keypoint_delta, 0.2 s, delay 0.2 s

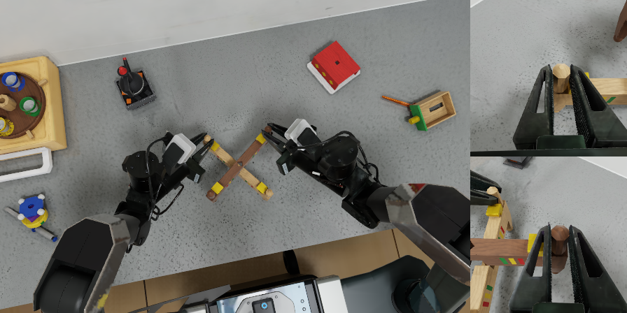R 73 757 211, -71 35 61, 65 1 76, 14. L -65 802 202, 63 35 70, 75 -1 -67, 14. Camera 902, 0 98 21, 100 0 0

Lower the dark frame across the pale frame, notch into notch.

R498508499509496514491496493 L500503500490500509511500490
